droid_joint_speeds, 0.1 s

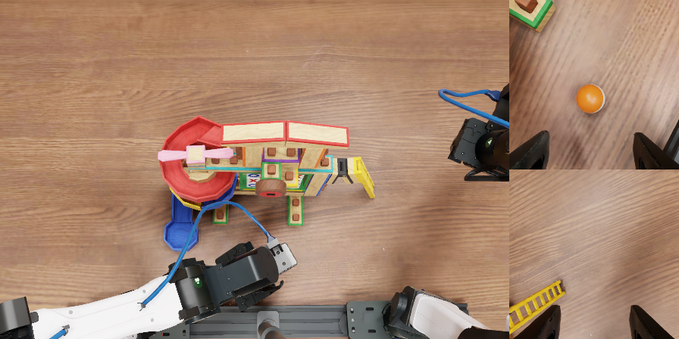R joints -17 76 76 -71 -2 7, 273 -331 240, 32 -7 -94, -39 -92 -6, 44. L joints -70 65 24 -19 -4 -8, 97 13 65, 23 -45 -87, -88 -48 2, 53. Camera 26 42 910, 31 -2 -95, -1 -100 2

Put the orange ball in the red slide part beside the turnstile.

[-0.08, 0.05, -0.02, 0.05, 0.01, -0.22, 0.52, 0.00, 0.01, -0.01, 0.02, 0.00, 0.00, 0.43]
